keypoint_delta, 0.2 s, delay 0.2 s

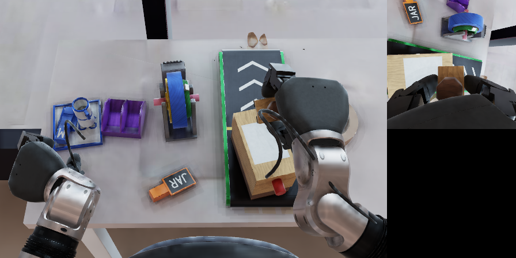R 115 520 339, -29 83 47, -17 -53 83, 33, tips -12 56 127, -13 98 125, -47 34 57. L -226 653 339, 17 63 75, -85 -29 44, 32, tips 26 56 121, 29 96 126, 51 33 44. Camera 694, 0 86 51, 100 0 0

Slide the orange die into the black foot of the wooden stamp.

R500500500494483527506518473t500500500i500500500 L524498487555477508518513473t500501500i500499500
